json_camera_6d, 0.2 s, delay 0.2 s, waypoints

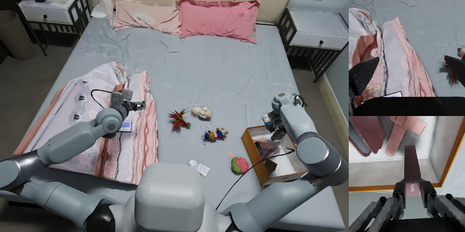R 576 85 1145, 38 45 81, -20 -81 55, 22. L -197 -83 1056, 14 -35 93, 98 18 -8, 101. Camera 1115, 2 -56 -83
{"right": {"position": [0.576, 0.085, 1.145], "rotation": [-0.902, 0.373, 0.215, -0.205, -0.811, 0.548], "gripper": 0.022}, "left": {"position": [-0.197, -0.083, 1.056], "rotation": [0.133, -0.921, -0.366, 0.981, 0.176, -0.084], "gripper": 0.101}}

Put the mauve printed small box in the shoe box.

{"right": {"position": [0.576, 0.100, 1.170], "rotation": [-0.904, 0.369, 0.216, -0.201, -0.813, 0.547], "gripper": 0.000}, "left": {"position": [-0.197, -0.083, 1.056], "rotation": [0.133, -0.921, -0.366, 0.981, 0.176, -0.084], "gripper": 0.101}}
